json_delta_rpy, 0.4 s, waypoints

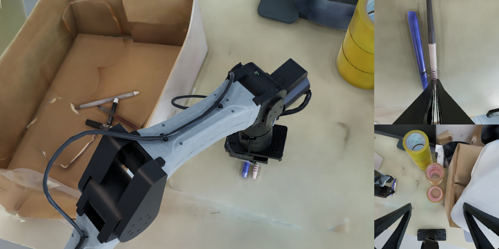R 274 -352 310, 50 1 -87, 0 -100 -1, 98. L 306 -28 22, -9 -5 -99, -21 -98 7, 7. Camera 0 -1 855, 41 12 -90, 5 -99 -11

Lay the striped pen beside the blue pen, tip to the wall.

{"right": {"position": {"x": -0.1, "y": 0.1, "z": 0.1}}, "left": {"position": {"x": -1.5, "y": -1.4, "z": -6.6}, "rotation": {"roll": 0.1, "pitch": 0.5, "yaw": 0.0}, "grip": 0.22}}
